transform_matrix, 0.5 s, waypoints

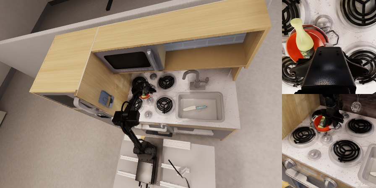R 358 38 134, 18 2 -98, -6 -100 -3, 20. Camera 5 -249 940, 36 37 -86, 16 -93 -33
matrix: 0.983 -0.059 0.176 0.358 -0.063 -0.998 0.022 0.038 0.175 -0.032 -0.984 0.134; gripper: 0.020

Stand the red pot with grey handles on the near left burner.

matrix: 0.999 -0.036 0.033 0.297 -0.038 -0.998 0.059 0.092 0.030 -0.060 -0.998 0.157; gripper: 0.006
